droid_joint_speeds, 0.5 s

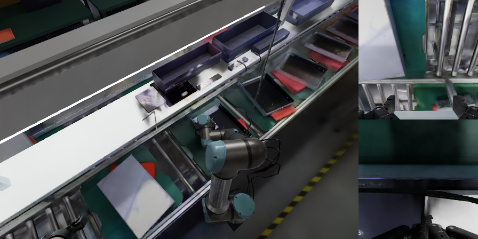R joints 57 -70 124 -158 -112 57, 465 -558 42, -1 -44 -90, 100 -3 0, 3. L joints 71 -126 112 -104 -81 -16, 379 353 429, 49 -1 -87, 1 100 0, 88. Camera 99 38 1269, 41 -32 -86, -61 -79 0

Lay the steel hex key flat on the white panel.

[0.01, -0.32, -0.11, 0.40, 0.02, -0.09, 0.37, -0.50, 0.33, -0.21, 0.02, 0.11, -0.29, 0.68]
